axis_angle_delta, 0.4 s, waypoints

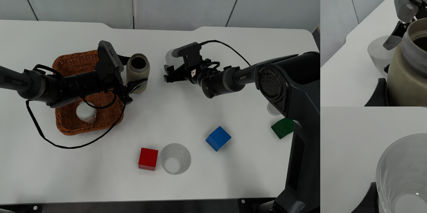R 482 -119 59, 75 36 -56, 43 -90 0, 78. L 381 17 154, 50 -81 -30, -87 -47 -18, 66. Camera -18 3 701, 46 -8 -88, -3 -100 7

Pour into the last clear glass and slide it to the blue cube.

right position: -5.6 1.5 -0.1; rotation: 0.01 -0.03 1.00 5.0; gripper: 3.7
left position: 0.0 0.0 0.0; rotation: -0.97 -0.23 -0.09 0.1; gripper: 2.5
